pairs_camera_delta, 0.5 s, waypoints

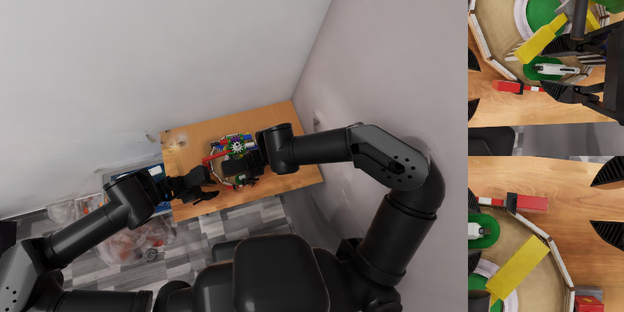R 34 81 872, -24 38 89, -30 -90 31, 34. L -75 122 812, 58 12 81, 31 88 -36, 24. Camera 908, -1 -31 -95

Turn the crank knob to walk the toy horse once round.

R: position x=+28 y=-17 z=-62 rotation rx=+2.0 ry=+3.4 rz=-3.4 grip=+1 | L: grip=+1
